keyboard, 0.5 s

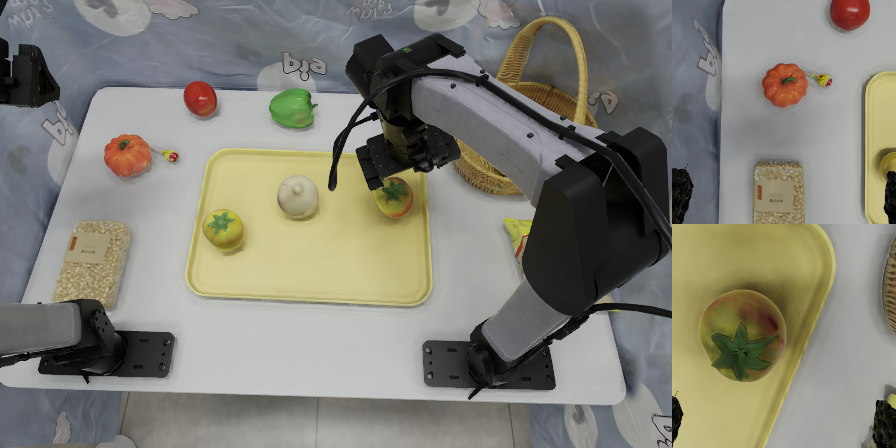R 118 590 371, 19 97 13, 94 -22 27, 94. L -395 409 375, 0 89 46, 100 2 -4, 94. Camera 724, 0 90 43, 100 0 0

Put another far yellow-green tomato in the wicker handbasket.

R> a3 f17 s2 k1 q4 j1
